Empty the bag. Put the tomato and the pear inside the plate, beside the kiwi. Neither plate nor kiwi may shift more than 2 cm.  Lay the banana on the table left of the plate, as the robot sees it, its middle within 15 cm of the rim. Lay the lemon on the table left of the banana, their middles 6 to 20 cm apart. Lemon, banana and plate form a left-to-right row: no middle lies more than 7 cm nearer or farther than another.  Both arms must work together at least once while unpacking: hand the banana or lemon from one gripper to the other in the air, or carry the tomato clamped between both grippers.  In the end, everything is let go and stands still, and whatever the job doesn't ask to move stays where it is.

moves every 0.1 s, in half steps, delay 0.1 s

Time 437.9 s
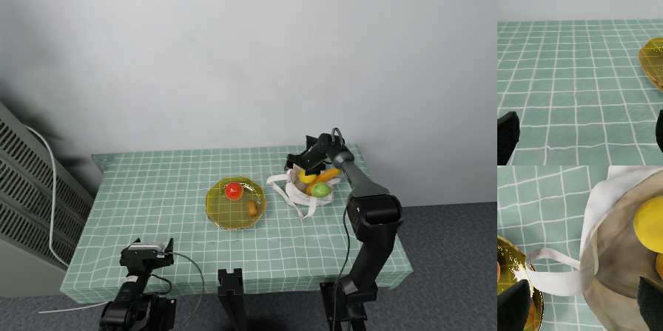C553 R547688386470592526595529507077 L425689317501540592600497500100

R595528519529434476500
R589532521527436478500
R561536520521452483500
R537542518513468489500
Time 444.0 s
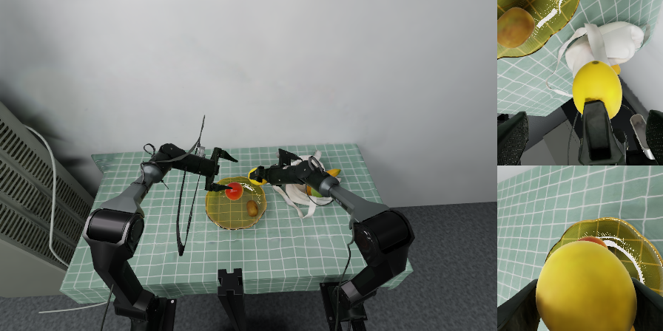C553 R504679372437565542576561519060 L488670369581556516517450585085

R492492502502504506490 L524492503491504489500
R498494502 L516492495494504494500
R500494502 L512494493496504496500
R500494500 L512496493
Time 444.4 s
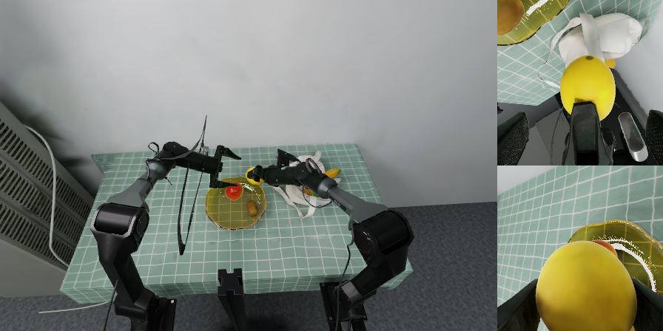C553 R504679373437564543576563517060 L489669371583554515516452586085

R500494500 L512496493
R500494500 L508496494
R500494500 L506498498
R500496500
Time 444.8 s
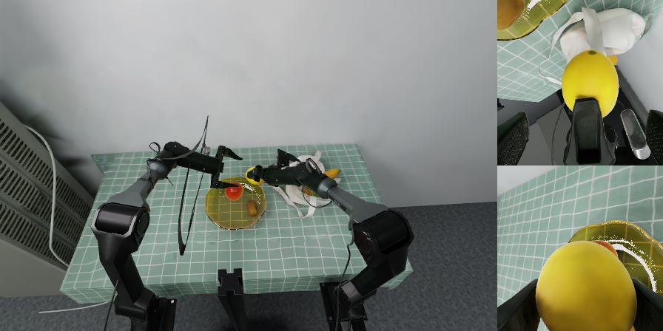C553 R504679373436564543575563518060 L491669370584553513516453587085

R500496500
hold
hold
hold
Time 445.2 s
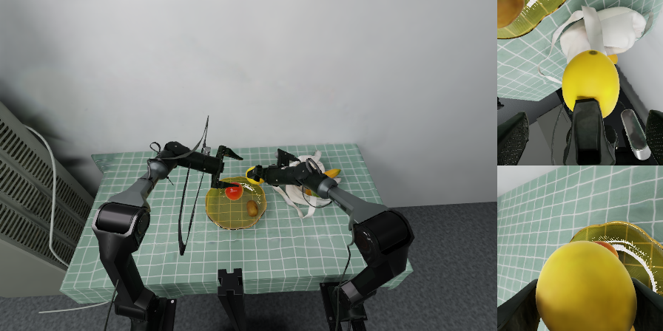C553 R504678373436563544575563518060 L491669370584553513516453587085

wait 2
L510504503
L522510505498500498500
L543524511498500496500
L561534518498500494500
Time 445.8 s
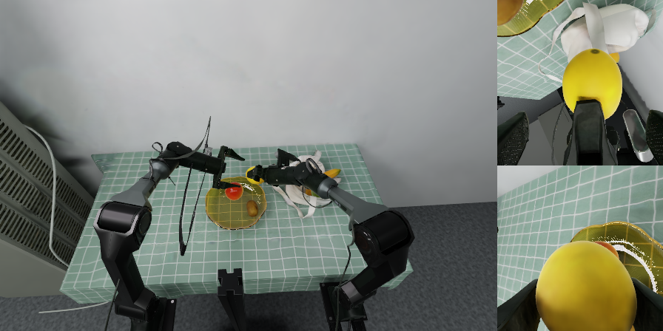C553 R504678373436563544575563518060 L494670369585552510517455587085

L559534519
L551530521
L537522518504496500500
L531518516506496502500
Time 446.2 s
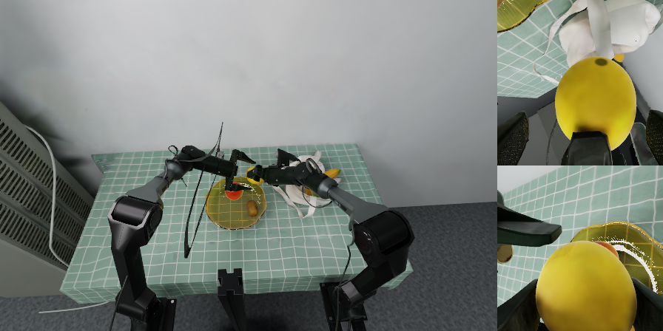C553 R504678373436563544575563518060 L504676371586550509517456588085

L519514513506496502500
L513510511504496502500
L505504510504498500493
L499502510504498500493
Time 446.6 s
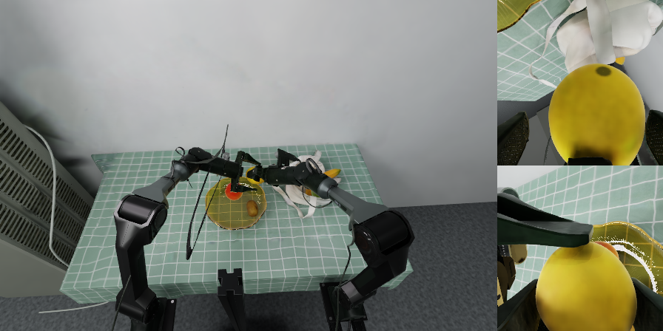C553 R504678373436563544575563518060 L507678372586551510517455588082

L497500510504498502486
L498500508504498502486
L498500508504498502486
L496504506502498502486
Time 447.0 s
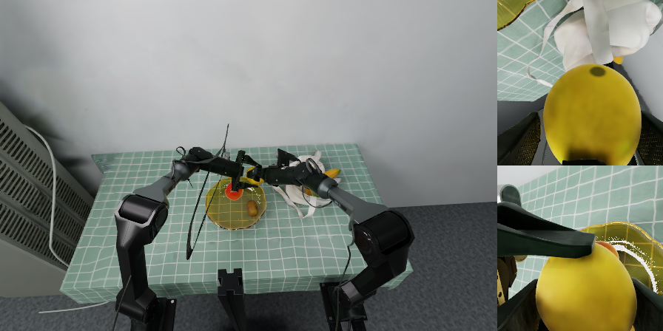C553 R503678373436563544575563518060 L507677372586550510516455588064

L496504504502498502486
L498504504502498502486
L498504504502498502486
L498502502502500502493
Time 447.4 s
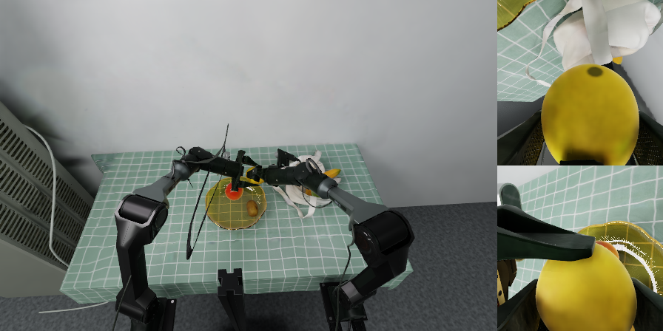C553 R503678373436563544575563518060 L507677372586550510516455588061

L498502502502500500493
L498502502502498500493
hold
hold
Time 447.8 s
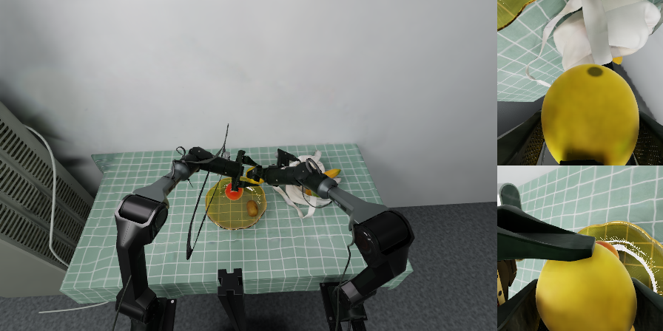C553 R503678373436563544575563518060 L507677372586550510516454588061

hold
hold
hold
hold
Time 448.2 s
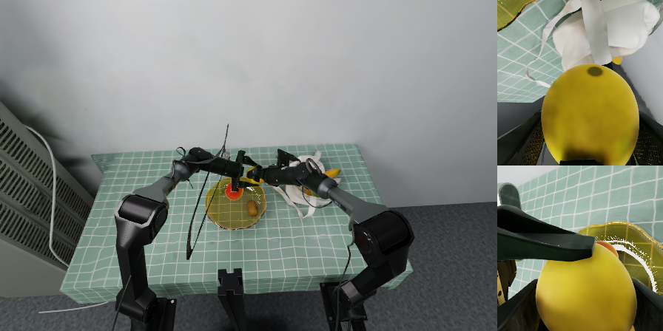C553 R503678373436563544575563519060 L507678372586550511516454587061

hold
R500500500500500500520
R500500500500500500520
R500500500500500500513
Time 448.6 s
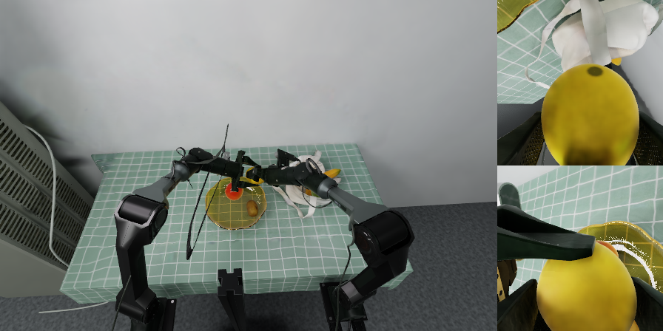C553 R503678373436563544575563518077 L507678373585551513515453587061

L502496494
L502496492
L502496492
L502496492
R508492496 L490504497496504500490
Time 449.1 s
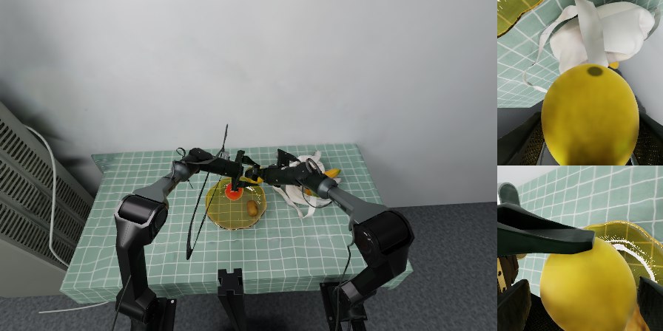C553 R503678373436563544575563518078 L507678373585551513515453587061

R515486491 L478512505
R537474480498502498500 L436522504505514512490
R562470473494506498500 L400530504513526525490
R591492491482526495500 L364530494526536542490
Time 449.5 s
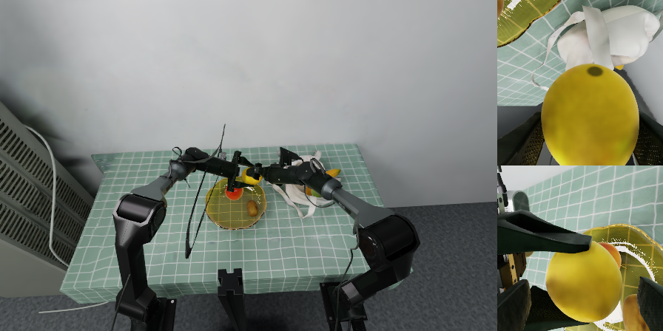C553 R507673371436562546575564518078 L499681373583555508522453586061

R607516512472542492500 L345528485537540554490
R619538529465554490493 L337524479545542561490
R624544535463560490493 L335514477550542565490
R628542541465564490492 L337516475546546565490
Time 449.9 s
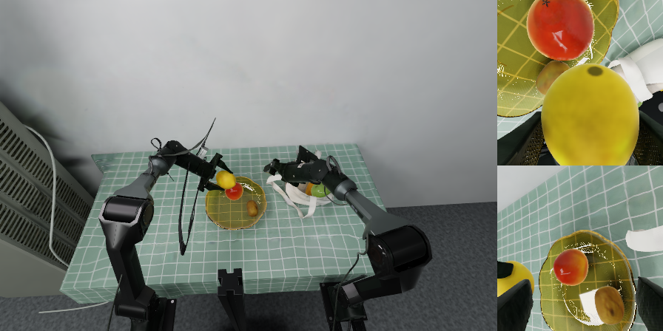C553 R525675374452572551578561488072 L472685371564576506554449567061

R632546544463566490500 L337518475542548567490
R634548544461566490494 L339520477534554566490
R636548544461566490500 L339518477530556566490
R638548542461568488494 L335518479522560565490
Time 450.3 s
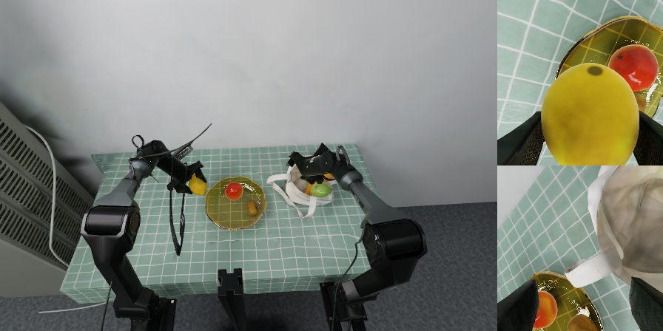C553 R546680383474583550570552450065 L446689366536593509586464537061

R638548540461568488500 L335516479516562565490
R638548538461568488495 L333524478504564562490
R638548536461568490500 L329530476497564560490
R625544529463562490495 L355552480485554545490
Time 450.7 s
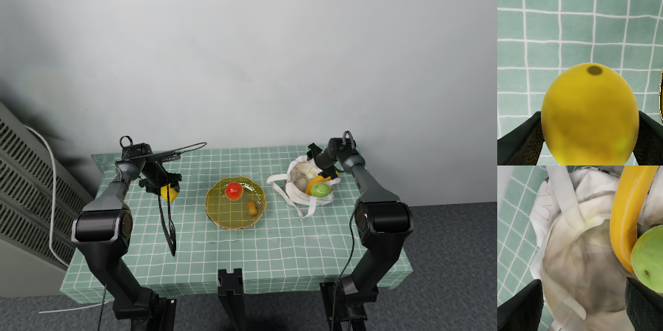C553 R567686391496592538547536419058 L419692362505600506600494503061

R611542522466556492500 L379576483478544535490
R581532513474542493500 L424578492479528519490
R560526505480530495500 L460566498483516509490
R536518498486516495500 L484538505492508504490
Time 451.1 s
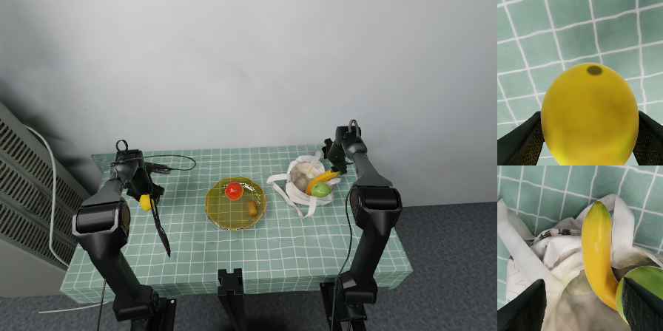C553 R581690395506597525527523406055 L404703358493599493599506484061

R522514493490508497500 L494518508
R515512491492506498500 L495506510
R512512493494504498500 L495502512
R512512493494504498500 L495502512
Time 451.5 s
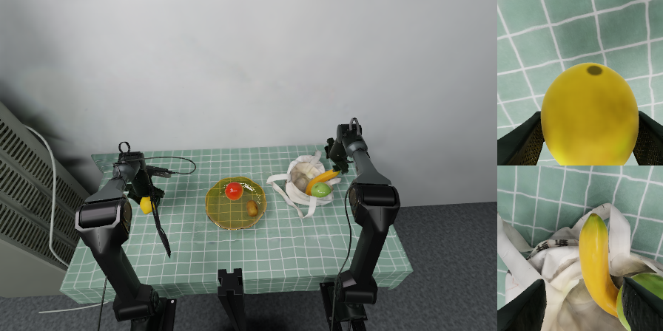C553 R582691396507597524525521406055 L404705358493599491598506484061

R512512493494504498500 L495502512
R512510493494504498500 L495502510
R508506494 L498500508
R504502498 L498500506
hold
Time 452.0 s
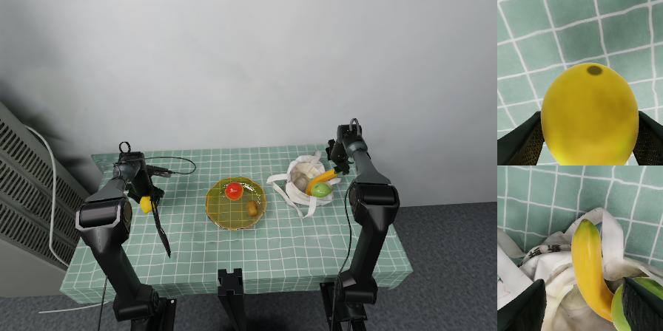C553 R584692395509597521524519405055 L403705359492599492598507483061

hold
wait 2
R498514502496498502500 L500508498
R496528504492496502500 L500518498496500500490
R496556508490494503500 L500534498490498499490
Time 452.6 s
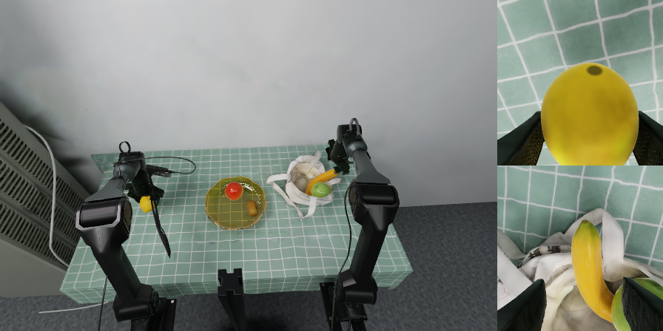C553 R584694395509598520523517404055 L403706360492599493598507483061

R495576510488494505500 L502548494486498497490
R497576512492494504500 L502548496488498497490
R497570514 L502542496490498499490
R497552514 L502532498494498500490
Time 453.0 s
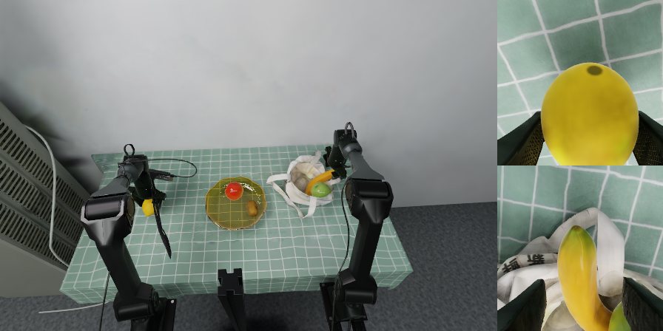C553 R584706396508599513525510404055 L403714359493599485598504482061

R497544512 L502526500
R498532508 L502518500
R498524506 L502512500
R496514502502498502493 L502508496498498500516
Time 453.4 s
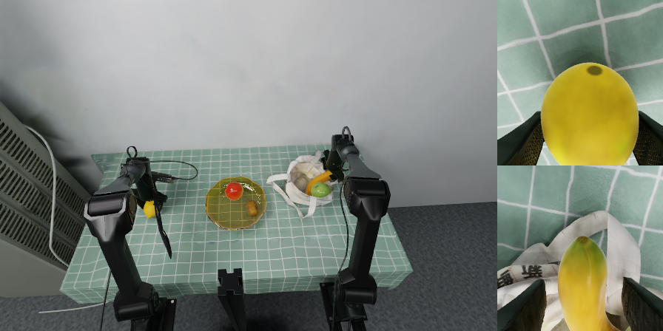C553 R584711397507599513525511404055 L403717359493599485598504482061

R496508502502498502493 L504506494498498500516
R496506502502498502486 L504504494498498500511
R496506502502498502486 L504502494
R496506502502498502486 L504502494
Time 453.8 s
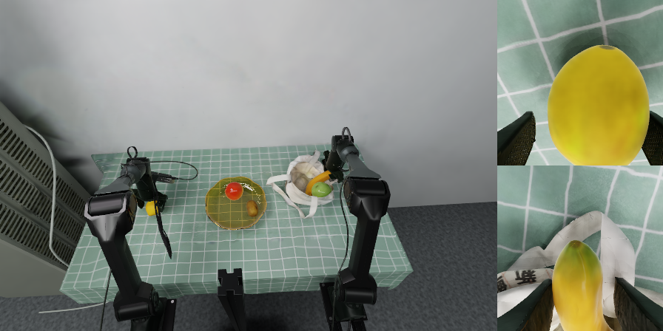C553 R584711397507599513525511404037 L403717360493599485598505483075

R494506502502498502486 L502502494
R494504502502498502486 L502502494
R496504502502498502486 L502502496
R496504502502500502486
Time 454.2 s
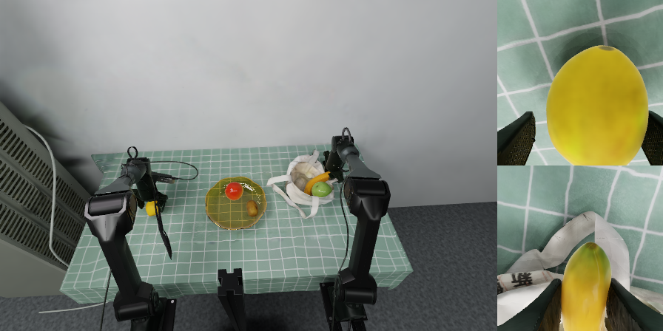C553 R585712397507599514526512404031 L403718359493599484598504483075

R496502502500500500493
R496502502500500500493
R496502502500500500493
R496502502
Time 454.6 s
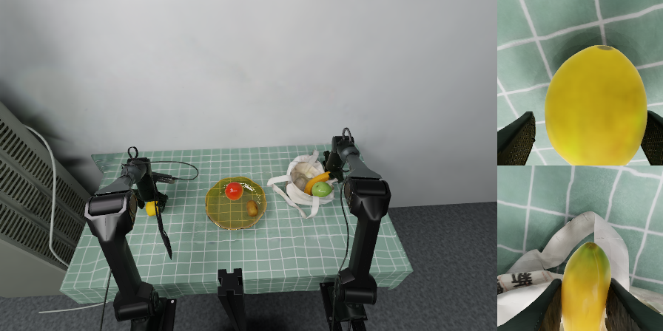C553 R585712397507599514526512404031 L403718359493599484598504483075

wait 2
R498490504 L500486500
R496480508 L502470502
R489448517506500500490 L518434507514504501500
R483418523510500501490 L533398512528506500500
R483378519520498499490 L582392509538508494500
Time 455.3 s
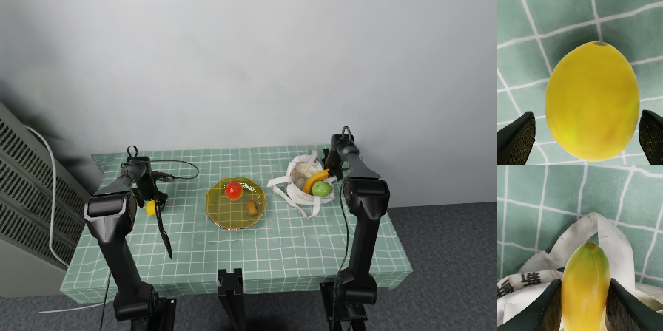C553 R583708401506598518526515405031 L405711360492599490598506481075

R485346513528498498490 L622408505541512488500
R474332501534492500490 L654426503541512482500
R461332490536486504490 L662432505543514480500
R421368475529472512490 L662430505543512480494
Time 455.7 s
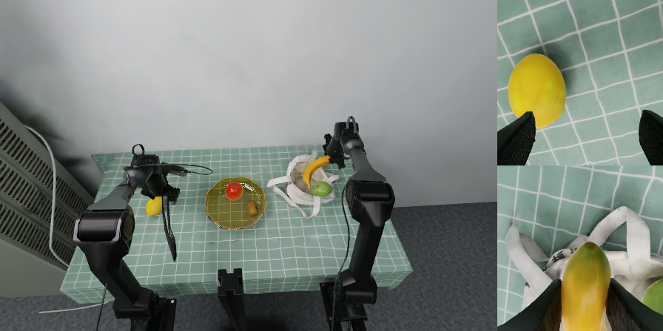C553 R579685403505594535528532410030 L426698360497599511596505474075

R390404462521460515490 L660428505543512480494
R364448458513450519490 L660426505543512478495
R356474458509446521490 L660426505543512478500
R352488457505444520490 L660426503543512478500
